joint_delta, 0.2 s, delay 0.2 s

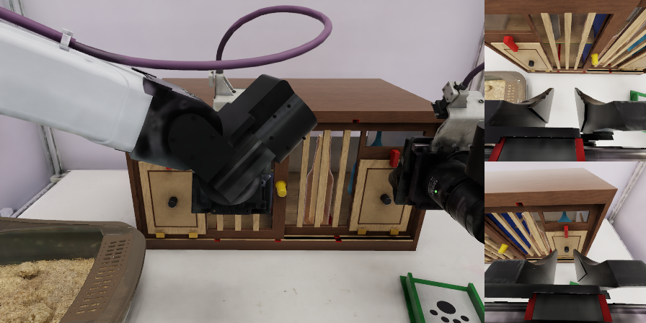R joints 19 58 16 39 17 1, 338 -249 193, 100 2 -2, 2 -100 0, 36. L joints -63 90 65 -25 -55 -43, 282 32 180, 90 5 -44, 4 -100 -2, 48. Camera -145 6 425, 92 2 -40, 2 -100 0

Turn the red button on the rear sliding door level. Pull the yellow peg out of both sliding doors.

R500499502506501495499 L470622628523459502495
